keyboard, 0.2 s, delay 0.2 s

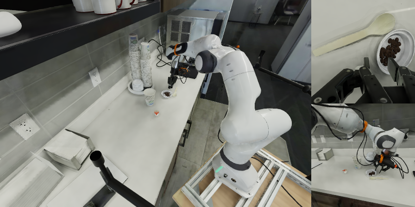R 124 712 988, -22 92 -33, -53 -39 -75, 31. Camera 758, 0 67 74, 100 0 0

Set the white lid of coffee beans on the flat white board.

> a1 f5 s2 x3
